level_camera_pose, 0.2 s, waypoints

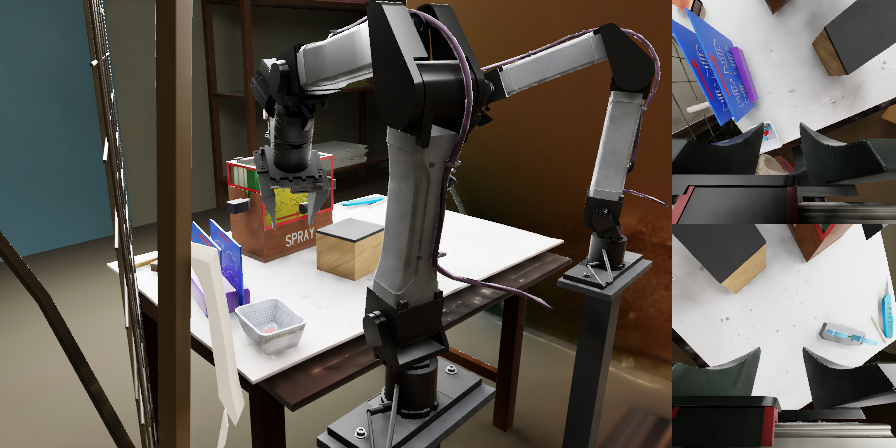R 185 298 1152, -60 80 4, -18 -18 97, 68. L -74 265 860, -12 87 49, 97 0 25, 56. Camera 427, 0 31 95, 100 1 0
R546575538440580504482482597068 L482566465488587549597500525056

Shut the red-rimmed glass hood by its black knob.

R550568538447585507508497600068
